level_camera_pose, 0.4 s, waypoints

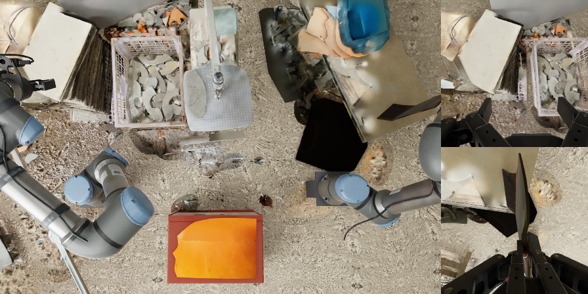R 926 1165 378, -31 93 -20, 54 0 -84, 9. L -612 1027 377, -1 88 48, 100 -1 4, 88. Camera 1736, 1 99 14, 100 -2 0
R731791344469593480554500416009 L347757344499588548600499504088

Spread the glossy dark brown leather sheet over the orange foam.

R729790346469593480554500416000
